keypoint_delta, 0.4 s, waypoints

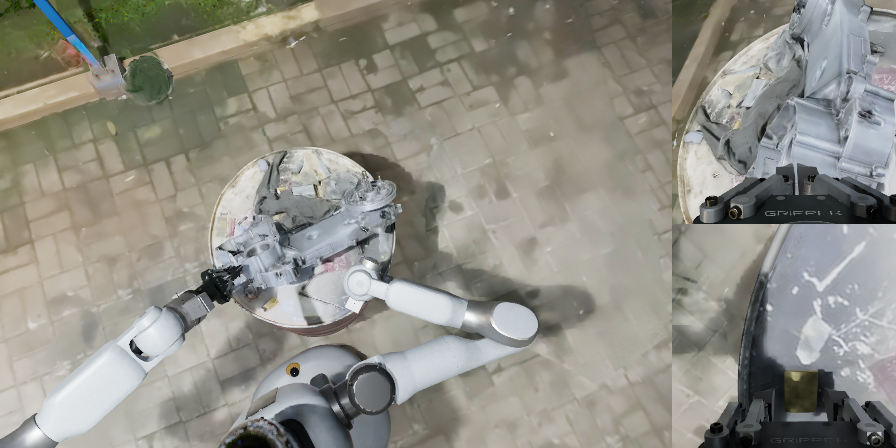R 110 1374 235, 13 96 26, -89 0 45, 38. L -245 1149 207, 39 70 59, 51 37 -78, 4. Camera 1386, 0 96 27, 100 0 0

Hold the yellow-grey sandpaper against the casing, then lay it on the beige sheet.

R500500500483500510519500491 L500500500500499501500499501
